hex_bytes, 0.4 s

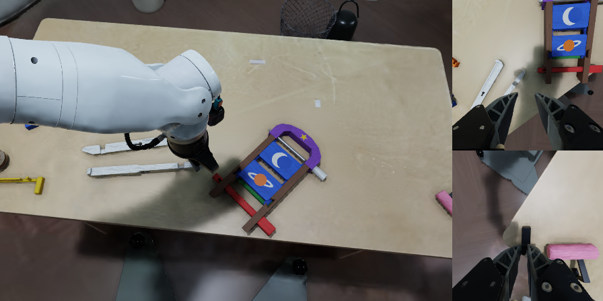R 551 723 121, 0 100 0, -48 -1 88, 8. L -72 621 264, -2 100 4, 67 4 -74, 29. Camera 745, 0 91 41, 100 0 0

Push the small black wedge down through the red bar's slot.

8C58E16567DE8637EBFFF8A988F6D0A889D2D3D91D
